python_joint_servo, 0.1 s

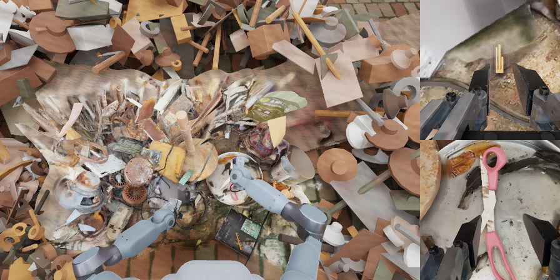R joints -8 63 -52 69 112 -24 52, 617 -138 154, 42 -4 -91, -10 -99 -1, 45. L joints 40 -46 36 -86 -74 35 -28, 420 191 40, 33 -11 -94, -31 -95 0, 23. Camera 74 5 1551, 47 1 -88, 0 -100 0
right.servo_j([-0.135, 1.103, -0.908, 1.207, 1.947, -0.412, 0.913])
right.gripper.move(0.045)
left.servo_j([0.694, -0.810, 0.636, -1.492, -1.284, 0.605, -0.492])
left.gripper.move(0.023)

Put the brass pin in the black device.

right.gripper.move(0.046)
left.servo_j([0.626, -0.817, 0.738, -1.447, -1.327, 0.549, -0.483])
